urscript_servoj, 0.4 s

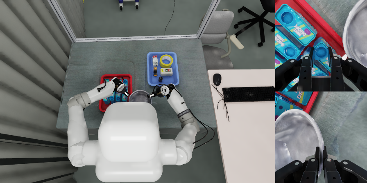R joints -29 -21 34 -79 24 -6 72, 401 -119 94, 7 57 -82, 48 -74 -48, 8. L joints -62 19 -83 -78 -22 13 -67, 428 65 106, 13 -15 -98, -71 -71 1, 30. Camera -16 -39 1252, 36 1 -93, -1 -100 -1
servoj([-0.5085, -0.3724, 0.5874, -1.3754, 0.4219, -0.1083, 1.2561]) # right
rq_move(233) # right
servoj([-1.0746, 0.3392, -1.4425, -1.3684, -0.3910, 0.2243, -1.1735]) # left
rq_move(169) # left

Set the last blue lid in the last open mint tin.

rq_move(255) # right
servoj([-1.0813, 0.3419, -1.4539, -1.3694, -0.3840, 0.2250, -1.1687]) # left
rq_move(134) # left
